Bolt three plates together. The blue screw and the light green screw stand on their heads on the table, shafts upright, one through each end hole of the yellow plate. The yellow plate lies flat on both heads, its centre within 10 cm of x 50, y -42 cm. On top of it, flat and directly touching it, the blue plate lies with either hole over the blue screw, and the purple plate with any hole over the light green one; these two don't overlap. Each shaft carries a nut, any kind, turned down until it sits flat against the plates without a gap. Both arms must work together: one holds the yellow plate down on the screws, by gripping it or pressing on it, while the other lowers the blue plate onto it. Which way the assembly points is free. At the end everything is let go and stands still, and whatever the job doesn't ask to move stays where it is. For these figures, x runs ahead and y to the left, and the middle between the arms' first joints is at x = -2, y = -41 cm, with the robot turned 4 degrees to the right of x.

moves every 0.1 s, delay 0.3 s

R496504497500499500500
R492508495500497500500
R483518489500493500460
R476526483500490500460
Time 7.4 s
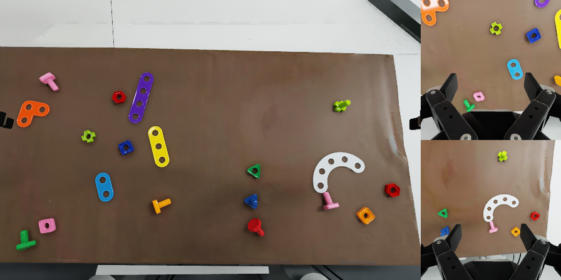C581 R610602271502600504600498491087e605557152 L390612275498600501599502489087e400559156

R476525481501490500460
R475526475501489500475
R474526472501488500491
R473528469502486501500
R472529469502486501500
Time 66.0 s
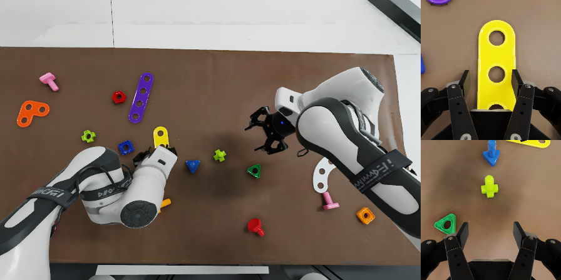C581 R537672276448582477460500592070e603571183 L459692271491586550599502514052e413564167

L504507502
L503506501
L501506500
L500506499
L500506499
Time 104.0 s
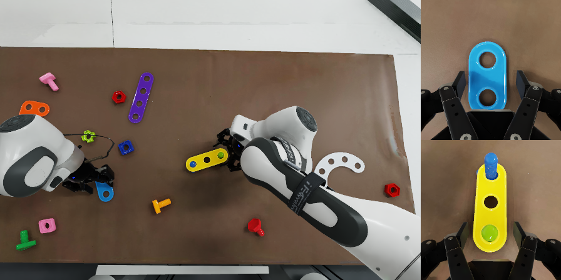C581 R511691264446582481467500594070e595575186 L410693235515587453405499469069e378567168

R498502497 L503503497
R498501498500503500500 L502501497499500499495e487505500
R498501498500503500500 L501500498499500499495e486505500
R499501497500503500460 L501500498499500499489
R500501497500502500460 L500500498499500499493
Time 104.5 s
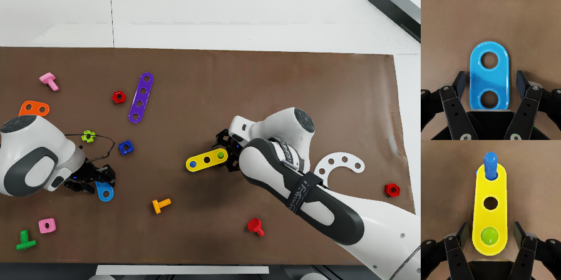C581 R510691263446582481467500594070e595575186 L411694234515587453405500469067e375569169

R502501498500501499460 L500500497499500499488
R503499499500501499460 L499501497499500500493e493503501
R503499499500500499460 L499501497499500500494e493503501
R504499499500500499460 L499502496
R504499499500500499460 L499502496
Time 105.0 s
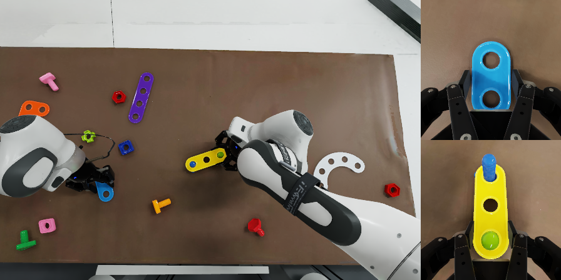C581 R509692263445582482469500595052e594575186 L411693235516587454405501469053e373569169

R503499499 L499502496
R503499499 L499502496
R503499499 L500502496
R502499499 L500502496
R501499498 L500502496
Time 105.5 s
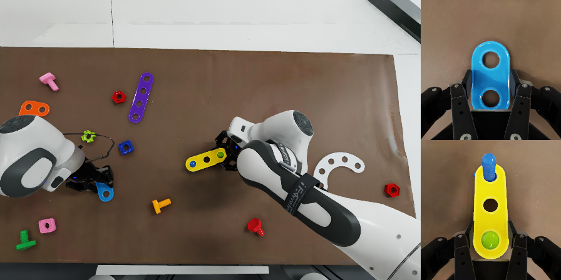C581 R509692263445582482469500595052e594575186 L411693235516587454405501468052e372570168

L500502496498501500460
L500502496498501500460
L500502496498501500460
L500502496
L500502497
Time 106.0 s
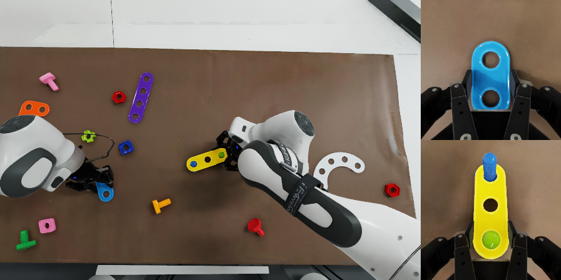C581 R510692263446582482470500595052e594574186 L411693235516587453405501469051e372570169

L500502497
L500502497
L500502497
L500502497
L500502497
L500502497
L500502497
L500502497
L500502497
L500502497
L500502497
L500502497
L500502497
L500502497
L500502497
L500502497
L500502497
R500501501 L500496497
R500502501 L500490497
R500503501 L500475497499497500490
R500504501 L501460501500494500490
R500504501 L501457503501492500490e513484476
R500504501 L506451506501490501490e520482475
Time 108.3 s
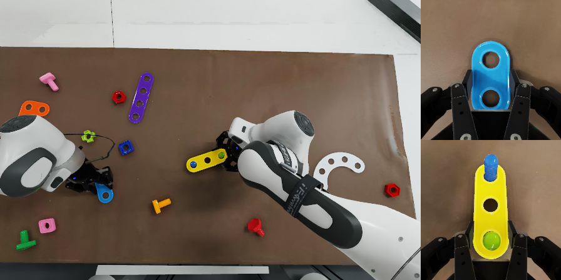C581 R510692262446582482469501595052e594574185 L411692233516586451405500469051e371570167

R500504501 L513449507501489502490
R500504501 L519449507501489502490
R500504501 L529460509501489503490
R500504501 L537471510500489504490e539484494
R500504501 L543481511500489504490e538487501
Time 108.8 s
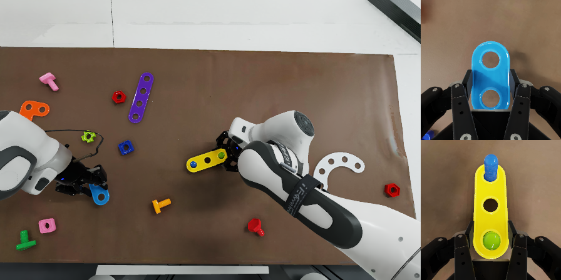C581 R510692262446582482469500595052e594574185 L414678234525585454409503458051e370568162

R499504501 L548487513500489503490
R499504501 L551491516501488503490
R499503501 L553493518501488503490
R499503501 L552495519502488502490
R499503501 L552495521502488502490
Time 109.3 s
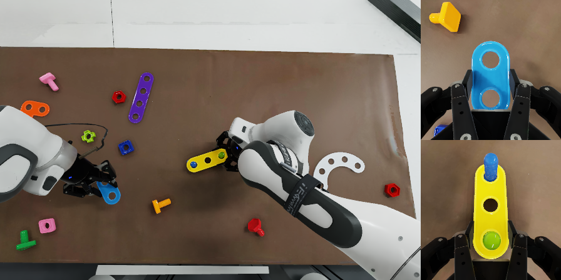C581 R510692262446582482469500595052e594574186 L429672235530584456416502446051e374566161

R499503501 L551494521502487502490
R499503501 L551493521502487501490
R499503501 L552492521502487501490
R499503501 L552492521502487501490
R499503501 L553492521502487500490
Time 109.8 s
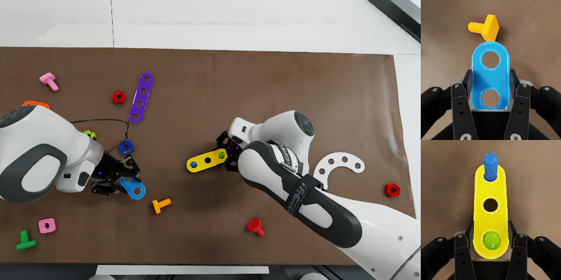C581 R510692262446582482469500595052e594574186 L449672239536584460426500433051e379567167

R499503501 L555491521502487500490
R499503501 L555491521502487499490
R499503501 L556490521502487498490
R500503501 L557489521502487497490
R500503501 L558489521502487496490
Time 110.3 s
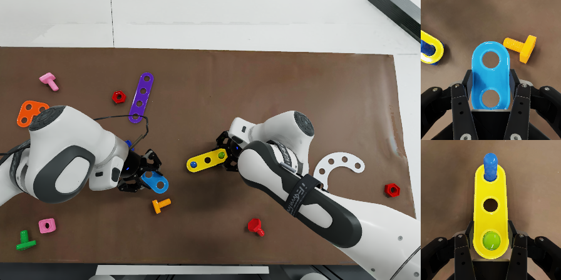C581 R510692263446582482469500595052e594574186 L466673243539586466437498422051e384567171

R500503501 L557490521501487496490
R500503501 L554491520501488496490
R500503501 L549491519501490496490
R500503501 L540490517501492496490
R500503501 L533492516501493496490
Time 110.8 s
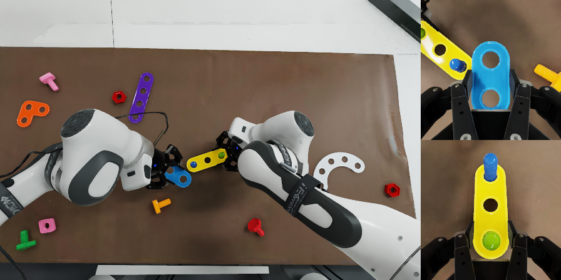C581 R510692263446582482469500595052e594574186 L482673247543586472448498415051e388569176

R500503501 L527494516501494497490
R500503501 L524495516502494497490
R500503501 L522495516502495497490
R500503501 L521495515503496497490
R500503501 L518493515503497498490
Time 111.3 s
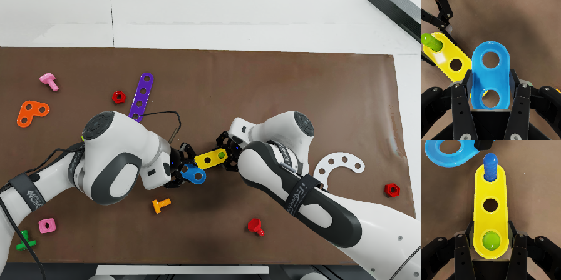C581 R510692263446582482469500595052e594574186 L492675248546585475455498411051e391571181

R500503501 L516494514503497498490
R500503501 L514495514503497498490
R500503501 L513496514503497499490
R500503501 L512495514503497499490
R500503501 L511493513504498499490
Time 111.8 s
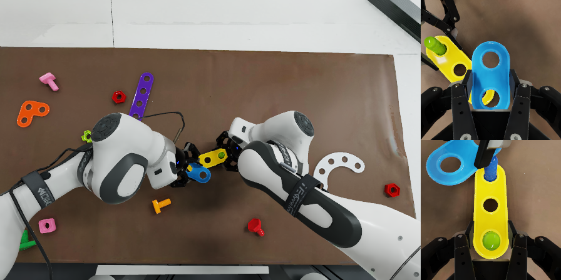C581 R510692263446582482469500595052e594574186 L495677249548584475458497409051e392573183

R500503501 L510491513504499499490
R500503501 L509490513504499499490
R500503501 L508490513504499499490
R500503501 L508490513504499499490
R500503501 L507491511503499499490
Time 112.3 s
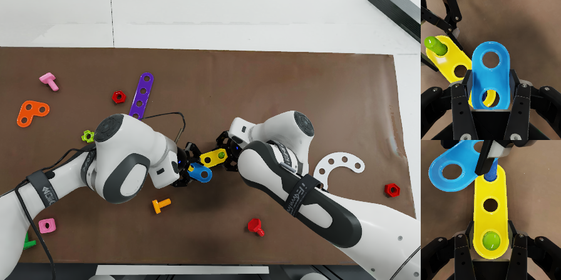C581 R510692263446582482469500595052e594574186 L495678249548584476459497409051e392573184

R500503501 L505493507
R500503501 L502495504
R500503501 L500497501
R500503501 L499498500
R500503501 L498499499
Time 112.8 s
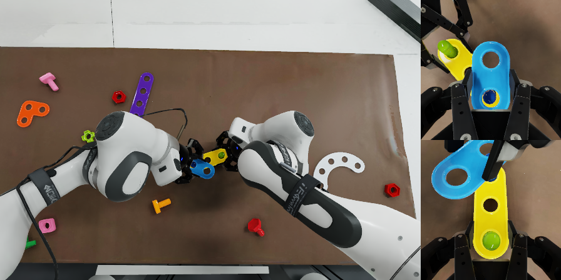C581 R510692263446582482469500595052e594574186 L498676252549584479459501409051e393573184

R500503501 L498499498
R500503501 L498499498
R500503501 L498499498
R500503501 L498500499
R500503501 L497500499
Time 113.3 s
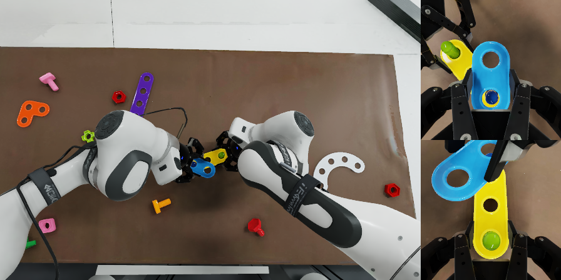C581 R510692263446582482469500595052e594574186 L498676253550584478460500408051e393573184

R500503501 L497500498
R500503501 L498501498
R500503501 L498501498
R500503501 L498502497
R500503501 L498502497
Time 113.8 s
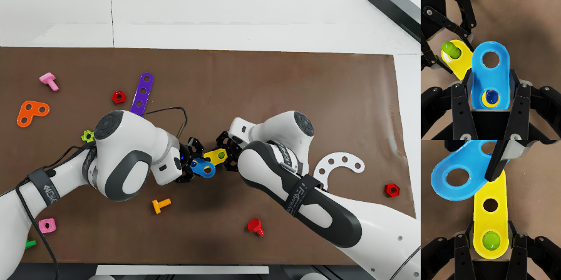C581 R510692263446582482469500595052e594574186 L498675253550584479460501408051e394573183

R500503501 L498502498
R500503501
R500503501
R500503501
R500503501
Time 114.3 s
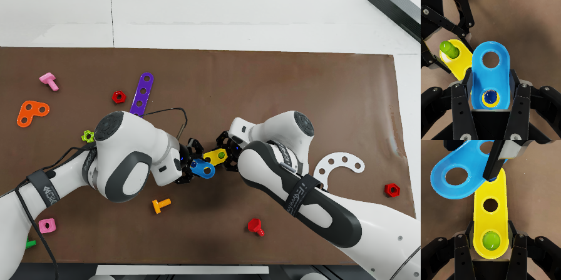C581 R510692263446582482469500595052e594574186 L497676252549584479460500408051e394573183

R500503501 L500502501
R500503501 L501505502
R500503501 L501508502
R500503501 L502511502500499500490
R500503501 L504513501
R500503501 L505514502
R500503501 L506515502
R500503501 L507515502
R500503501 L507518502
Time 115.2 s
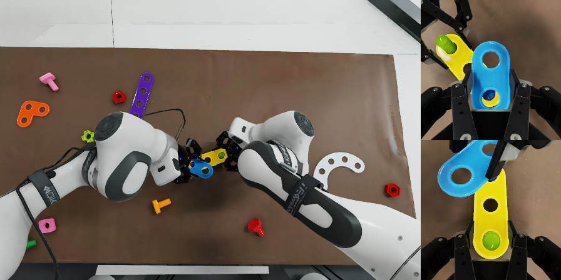C581 R510692263446582482469500595052e594574186 L496679252549585479461500408051e394573183

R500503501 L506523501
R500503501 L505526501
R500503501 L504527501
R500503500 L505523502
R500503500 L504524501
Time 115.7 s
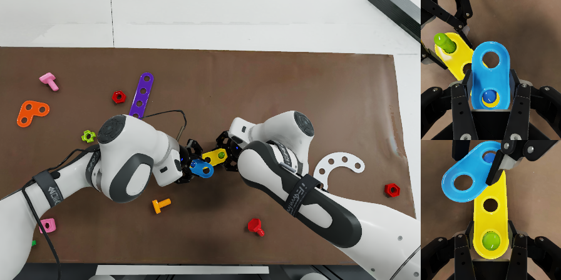C581 R510692263446582482469500595052e594574186 L496681252548585480461500408051e395573184

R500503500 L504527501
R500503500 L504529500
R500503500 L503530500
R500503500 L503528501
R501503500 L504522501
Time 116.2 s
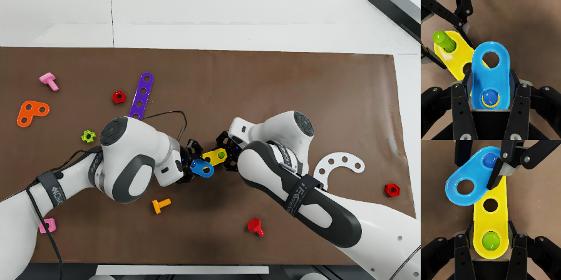C581 R510692263446582482469500595052e594574186 L497684252548585481462501408051e395574185

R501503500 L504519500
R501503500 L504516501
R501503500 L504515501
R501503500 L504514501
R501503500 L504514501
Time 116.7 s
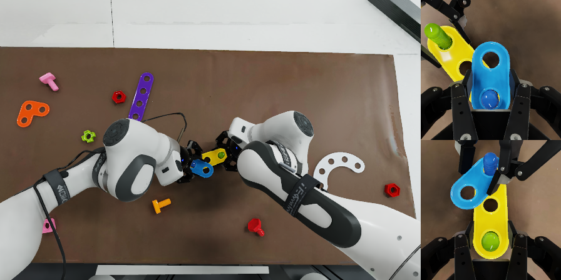C581 R509692263446582482469500595052e594574186 L497687252549585481462501407051e395576187

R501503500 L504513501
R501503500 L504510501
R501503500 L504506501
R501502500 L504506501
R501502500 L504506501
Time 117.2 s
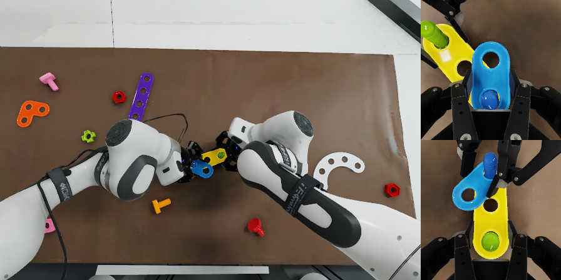C581 R509692263446582482469500595052e594574186 L497689252549585480460501408051e395577188

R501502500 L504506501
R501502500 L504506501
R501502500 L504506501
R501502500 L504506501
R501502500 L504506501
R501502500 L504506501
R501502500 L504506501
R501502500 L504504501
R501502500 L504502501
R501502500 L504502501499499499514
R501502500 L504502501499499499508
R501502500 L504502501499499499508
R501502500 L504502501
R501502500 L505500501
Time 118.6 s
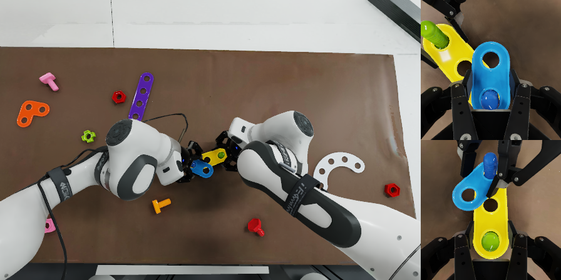C581 R509692263446582482469500595052e594574186 L497689252548585480460501408058e394577188

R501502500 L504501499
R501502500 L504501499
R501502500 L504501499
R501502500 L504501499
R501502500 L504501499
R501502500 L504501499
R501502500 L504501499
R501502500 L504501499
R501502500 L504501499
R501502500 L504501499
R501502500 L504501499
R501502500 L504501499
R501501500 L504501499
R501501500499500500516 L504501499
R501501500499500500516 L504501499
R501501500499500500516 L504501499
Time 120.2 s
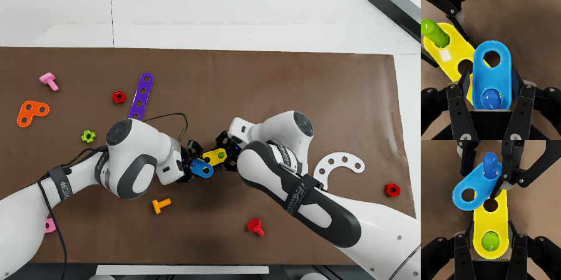C581 R509692263446582482469500595052e594575186 L497689253549585480460501408059e394577189

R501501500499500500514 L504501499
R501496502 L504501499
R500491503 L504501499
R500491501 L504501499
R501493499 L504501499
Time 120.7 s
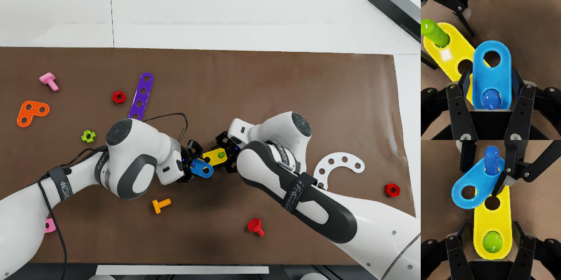C581 R510694263446582481469501595068e594576187 L497689253549585480460501408059e394577189

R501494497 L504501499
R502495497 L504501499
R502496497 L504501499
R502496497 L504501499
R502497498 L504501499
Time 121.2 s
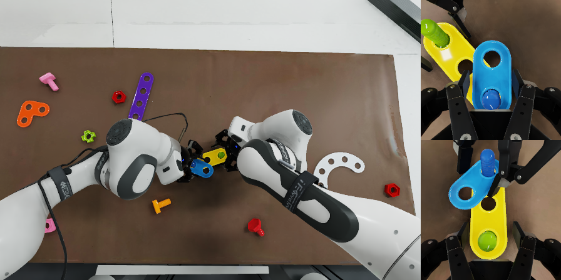C581 R509693263445582482469501595068e594576187 L497689253549585480460501408059e394577189

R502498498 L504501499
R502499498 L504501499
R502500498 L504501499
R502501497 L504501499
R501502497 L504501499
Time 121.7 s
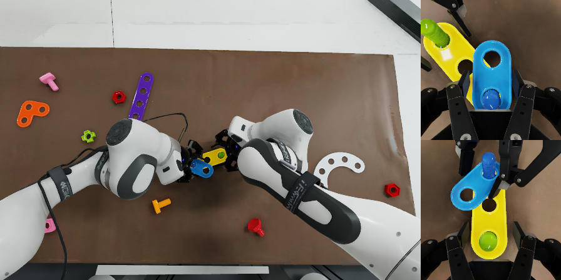C581 R509692263445582481468500595068e594575187 L497689253549585480460501408059e394577189

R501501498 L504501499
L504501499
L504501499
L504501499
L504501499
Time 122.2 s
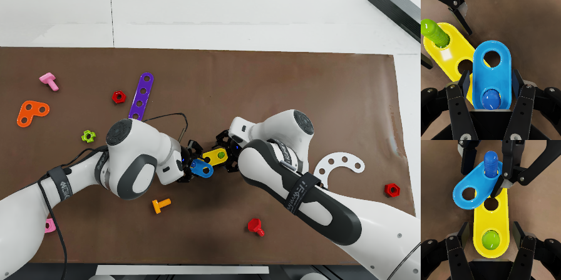C581 R510692263446582481469501595068e594574185 L497689253549585480460501408059e394577189

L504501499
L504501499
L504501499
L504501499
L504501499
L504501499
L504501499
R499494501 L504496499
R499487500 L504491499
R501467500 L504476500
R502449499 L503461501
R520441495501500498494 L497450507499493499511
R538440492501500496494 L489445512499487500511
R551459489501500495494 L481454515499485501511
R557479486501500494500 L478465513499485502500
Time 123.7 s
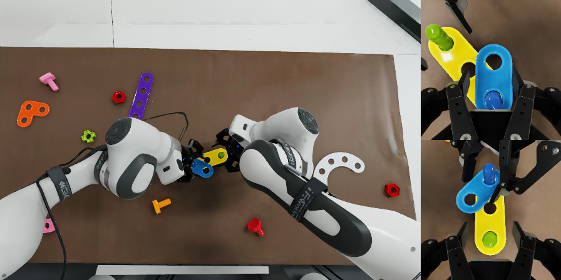C581 R511679263446583483470500595065e595570179 L498683255551584482464502407064e393576187

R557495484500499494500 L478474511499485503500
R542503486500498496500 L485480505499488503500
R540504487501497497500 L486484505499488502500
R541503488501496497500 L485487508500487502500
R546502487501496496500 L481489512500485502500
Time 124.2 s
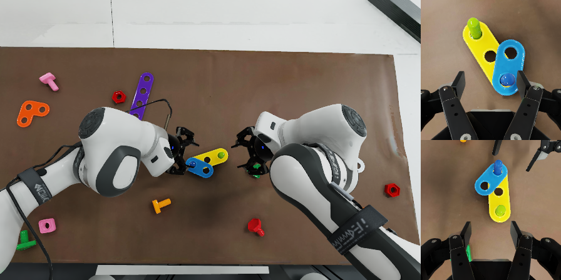C581 R528671261451586486473500596062e598563168 L491675263553584489479501402070e391573183

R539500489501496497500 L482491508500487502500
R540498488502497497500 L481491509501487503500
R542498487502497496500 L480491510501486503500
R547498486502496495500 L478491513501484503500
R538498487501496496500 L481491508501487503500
